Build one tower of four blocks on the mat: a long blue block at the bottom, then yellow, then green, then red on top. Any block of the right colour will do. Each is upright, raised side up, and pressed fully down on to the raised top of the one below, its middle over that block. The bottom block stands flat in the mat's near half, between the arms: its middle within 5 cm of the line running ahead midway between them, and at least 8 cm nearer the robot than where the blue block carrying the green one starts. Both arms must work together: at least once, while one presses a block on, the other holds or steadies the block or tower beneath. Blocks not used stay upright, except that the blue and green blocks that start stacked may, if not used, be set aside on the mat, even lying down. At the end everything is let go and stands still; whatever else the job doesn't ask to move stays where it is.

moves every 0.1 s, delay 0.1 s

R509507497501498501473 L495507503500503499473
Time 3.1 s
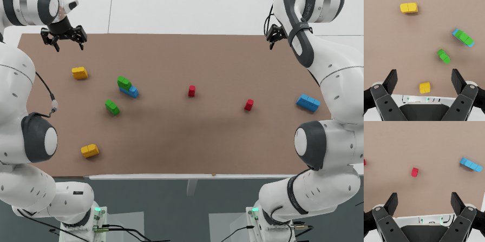C564 R601705428499600495600501491088e602653314 L398711430499600497599501511088e399655313

R517514495502496502473 L491515506501505497473
R528521492504491505474 L486522510502511494475
R535526488505488507490 L484527512503515492490
R537526483507486509500 L484529513503518490500
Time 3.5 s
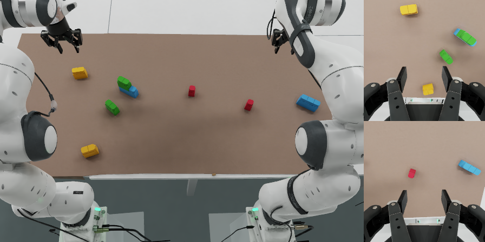C564 R605710429498600495600502495061e603653313 L395714431501600497600499504061e399655314

R536525479508485511500 L485529513504520489500
R533524478509484511500 L486528513505520489500
R531524478510484511500 L487527513506520489500
R530525479511484510500 L487527513507520489500
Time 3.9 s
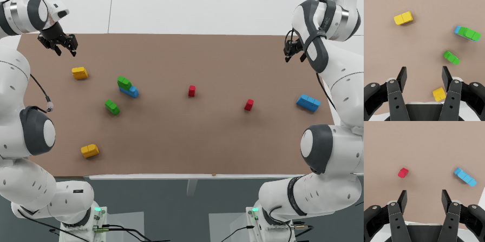C564 R618718426490599500599510511061e605652308 L389722434511599498598489484061e397656316

R530525481511485510500 L488527513507520489500
R530525481511485509500 L487527513508520489500
R530524482512485509500 L487527513508520490500
R530524483512485509500 L487527514509519490500
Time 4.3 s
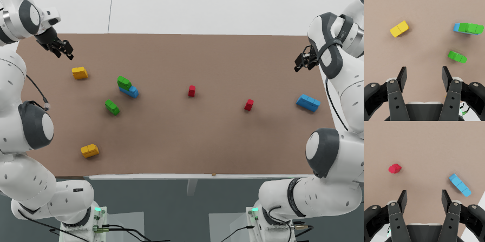C564 R629727422481598505595517527061e607652304 L385730438521598501591481463061e394657319

R530524483512485508500 L487526514510519490500
R530523484513485508500 L487526515510519490500
R529523485513485508500 L486526515511519490500
R530523486514485508500 L486526515511519491500
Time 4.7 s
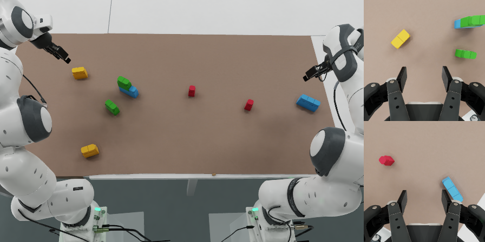C564 R639736418472595511588520544061e609652302 L380739441531595503579476444061e392659324

R531524487514486507500 L486526516512518491500
R532526489514486506500 L486526517512518491500
R534528491513486506500 L486525518512518491500
R535530493513486505500 L485525519513518491500
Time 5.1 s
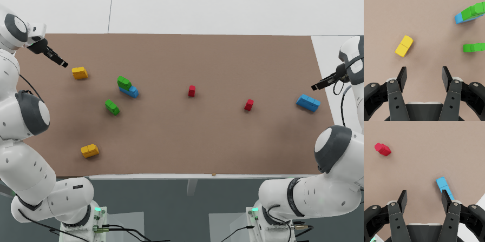C564 R649743413463591518578520559061e612652302 L375747443540591505564476427061e388661329

R536531495513487505500 L485524520514517491500
R536532495514487505500 L486524520514517491500
R536532495514487505500 L487524520514517492500
R536532494514487504500 L489525521515517492500
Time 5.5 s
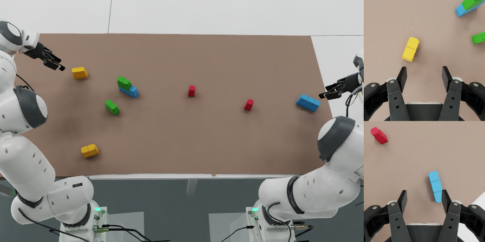C564 R659752409456587524568515572061e615653307 L370755446549587508548481414061e384665334

R535530495513487504500 L491524520515517492500
R526520499509491503500 L495516517511512493500
R523518502508492503500 L498514515510510493500
R519516504508492503500 L501511514509509494500
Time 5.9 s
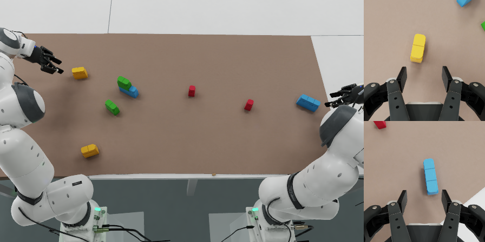C564 R667761406450582528559508580061e618655315 L366764450555583510533489406061e379670340

R517516503509492503500 L503510512509509494500
R517515502508494502500 L503508511508508495500
R512513503506496502500 L505507510506506495500
R507510505505497502500 L507505509505505496500
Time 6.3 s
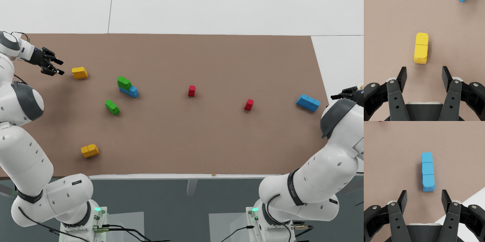C564 R671766406447579530554504584061e621657321 L366768452559580511525495403061e377673342

R502508507504497502500 L508504508504503496500
R501507507504497501500 L508503507504503496500
R501507507504498501500 L508503507504502497500
R500507508503498501500 L507503507504502497500
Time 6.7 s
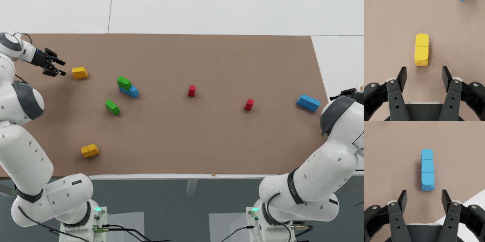C564 R671769406446578531552502586061e622659323 L367770452561579511522497402061e376675344

R500507507503498501500 L506503507504502497500
R501505507503499501500 L505502507504501497500
R502503506 L504500506503500498500
R503501506 L503499506503500498500
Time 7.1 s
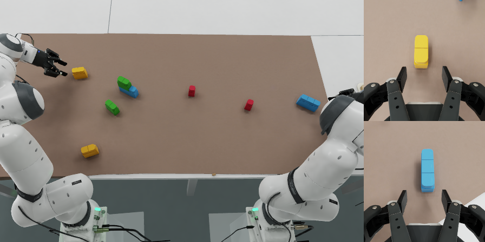C564 R671771407445578531551502586061e622659325 L368771452562578511520498402061e376675344

R503500505 L502498506503500498500
R503500505 L502498506503500498500
R503500504 L502498506503500498500
R503501503 L501499505
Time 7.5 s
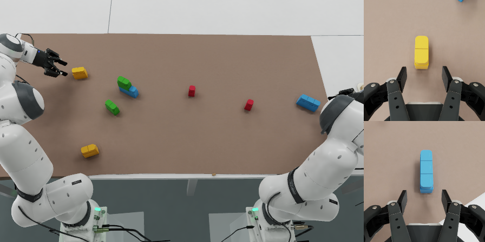C564 R671771408445577532551500586061e623659325 L369771453563577511520498402061e375675344

R502501502 L501500504
L500501503
L500501503
hold
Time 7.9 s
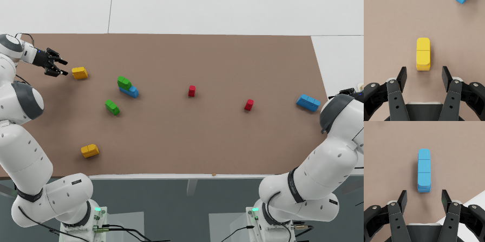C564 R671771408445577533551500586061e623660326 L369771454563576513520500402061e375675344

R499498499
hold
hold
hold
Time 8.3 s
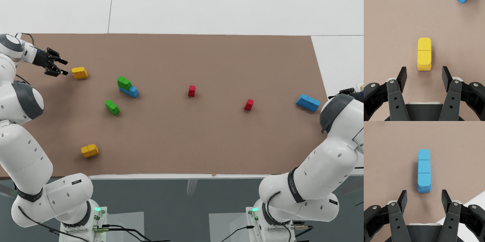C564 R671771408444576532550500586061e623660326 L369771454563576513520500402061e375676345

hold
R492510504 L509511501
R486520507 L516520503
R486521507 L517521503
R486526507 L519524502
R487526506 L518522500
R488524506 L517519499
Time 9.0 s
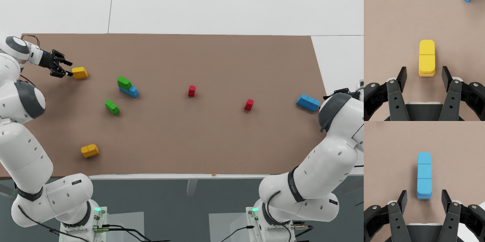C564 R667775411443576532550501587061e623661328 L373777456564576513520500402061e375678347

R489522505 L515516498
R491518504 L512512497
R493515503 L510510497
R494513502 L509508497
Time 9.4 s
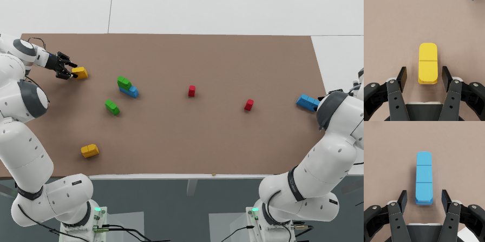C564 R664780413443575532550501587061e623662331 L377782457564576513520500402061e376679348

R494512502 L509508497
R493513502 L509509497
R494512502 L508508497
R495511501 L507507496
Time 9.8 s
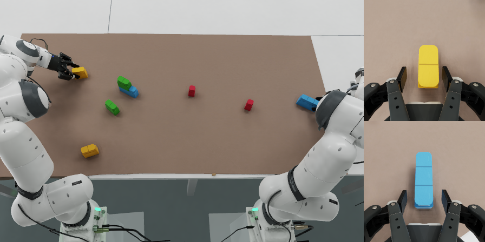C564 R663782414443575532550501587061e623663332 L379784458564576513520500402061e376679349

R496510501 L506506496
R497509500 L505504496
R498507499 L504503496
R498507499 L504502496
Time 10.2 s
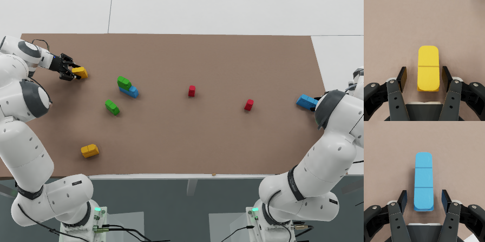C564 R662784414443575532550501587061e623663332 L380785458564576513520500402061e376680349

R499506499 L504502496
R499506499500500498460 L503501496500500501460
R498505499500500498460 L502500496500500501460
R499503499500500499460 L500498497500500501460
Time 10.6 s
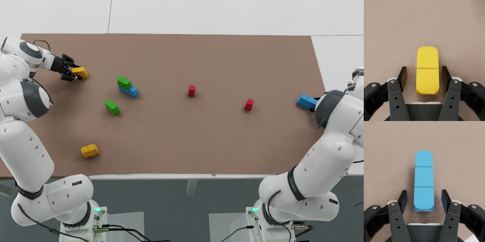C564 R662785414444576532550500587053e623663333 L381786457564576513520500402052e377680349

R500501499500500499460 L499497497500500501460
R501499499500500500469 L499496497500500501469
R501499499500500500469 L499497497500500501469
R501499499500500500469 L499498498500500500469
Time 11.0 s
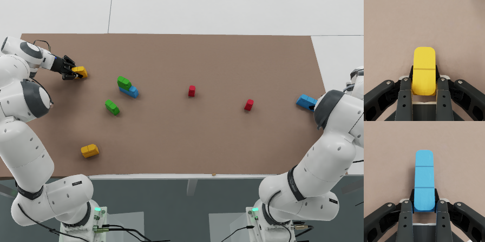C564 R661785414444576532550500587031e622663333 L381786457563576513520500402031e377679349

hold
hold
hold
hold
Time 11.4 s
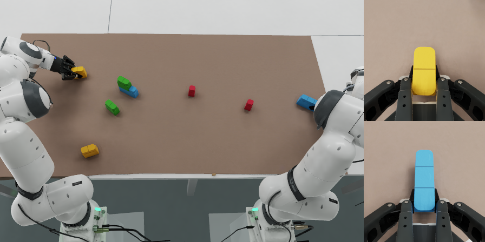C564 R661785414444577532550500587031e622663333 L381785456563577513520500402031e377678349

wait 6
R499487500 L500492501
R499475500 L500482501
R499460500 L501476501
R498447499 L501471500
R498442496 L502470498
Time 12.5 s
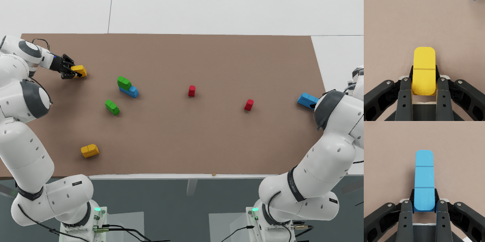C564 R661781415444576533550499587031e622662330 L381782457563576514520501402031e378678348

R494440494 L503470496
R491442493 L504471494
R490451493497500500490 L505475493497499500490
R481459492496499499490 L509476489497499500490
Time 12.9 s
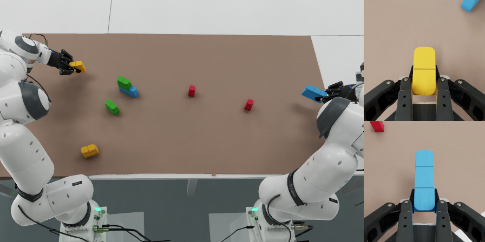C564 R660765416444575534550498587031e619658322 L382774457563576514519502402031e379675345

R473465491496498499490 L514477485497499501490
R463473490496497499490 L519478481497500501490
R455480488496496499490 L524479478497500501490
R451488487497496499490 L526480476497500501490
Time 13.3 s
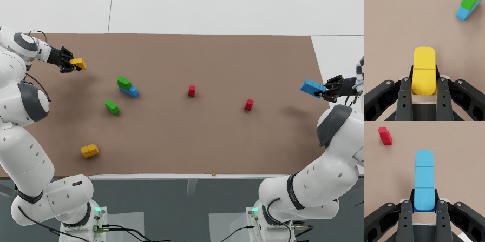C564 R653756416443575532547498588031e616655315 L385768456564576514519502402031e381671342

R450494486497497498490 L528482475497500501490
R452498487497497497490 L527484475497499501490
R452500487498497496490 L527486476
R453501487498497496490 L527487476498499501490
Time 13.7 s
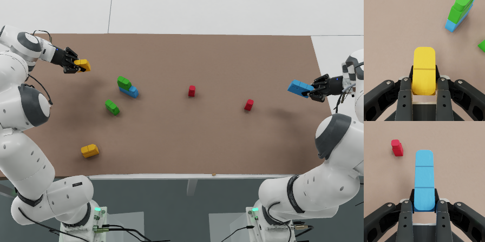C564 R638755414440575528542500591031e613653308 L393764450564576512517501401031e385667337

R455502487498498496490 L527488478
R455502487498498497490 L528489479
R455501488498497497490 L528489479
R456501489498498497490 L527489479499499501490
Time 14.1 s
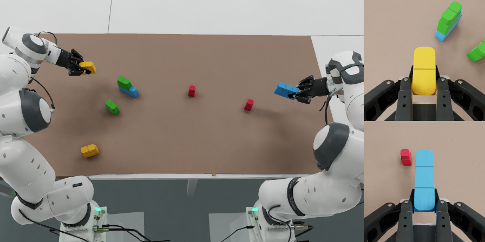C564 R623757413439576524537500593031e611652303 L401761445564576511516500401031e388663331

R455501491499498497490 L527489478
R455501491499498497490 L527489479
R455500492500498498490 L527489480
R454499493500499498490 L528489479499498502490
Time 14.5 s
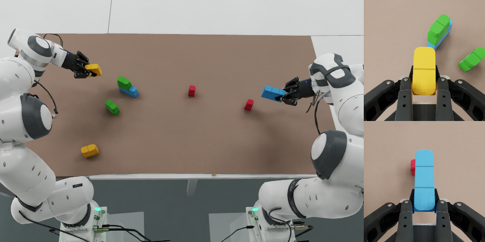C564 R609760411439577520532501595031e609651300 L409758439565575510514500401031e391660326

R454499494500499499490 L528489479
R454498494501500499490 L527489479499499502490
R454499494501499499490 L527489479
R454499494501499499490 L527489479
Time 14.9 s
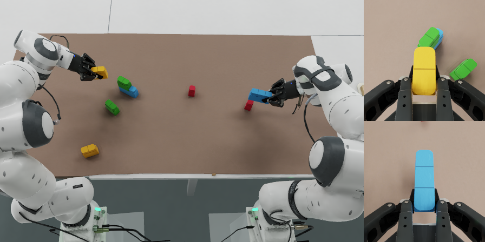C564 R595762410439577516527501596031e608651298 L417755434565576509513500401031e394657320

R455499494500499499490 L527489480
R455499495500500499490 L527489479500499502490
R454499495500500499490 L527489479
R455499495501499499490 L527489480
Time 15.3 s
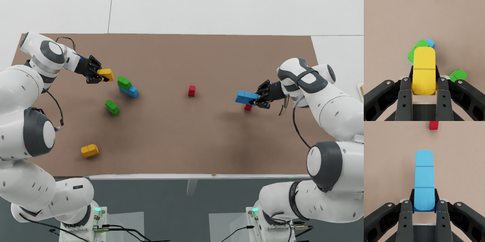C564 R581764408438578513522501597031e606651298 L425753429565576508512500401031e397655314

R455499495501499500490 L527489480
R455499496500499500490 L527489479499499502490
R457500497500499499490 L527490480
R456501498500499499490 L527490480
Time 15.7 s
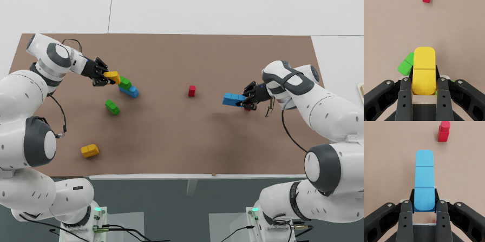C564 R566765406437577511518500598031e604651298 L433750423565576507511500401031e400654308

R455503498500499499490 L527490480
R455505499500499499490 L526490480500499502490
R455508500499499499490 L526489480
R454509502499498499490 L527489480
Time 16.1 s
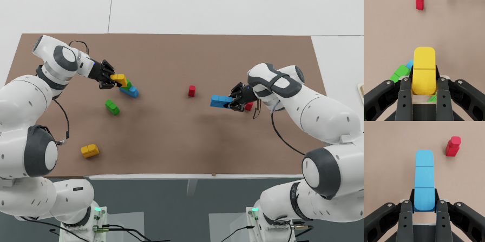C564 R552765404437577509514499599031e603651299 L441748418565575506509500400031e402653303

R455510503 L526489480
R453509506499498500490 L527490480500499502490
R451508507499498500490 L527491479
R451507508499498500490 L527492480
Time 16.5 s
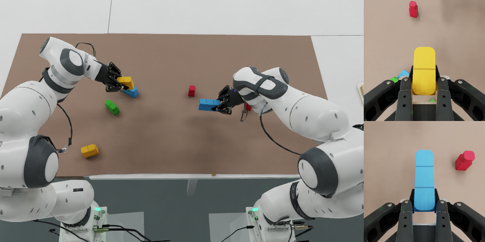C564 R539768402437577506509499600031e600651302 L449745413566575505508500400031e404652297

R450508509499498500490 L528494481
R449508508499498500490 L529496481500499502490
R450508508499498500490 L528497481
R451508508499498500490 L528499482
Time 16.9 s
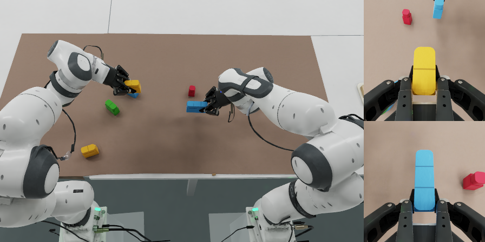C564 R525770401436577503504499600031e596652307 L458744408566575504507500400031e405652293

R452509509 L528501484
R455510509499499500490 L528506485500499503490
R457511508499498501490 L528510487
R460512508 L526514489
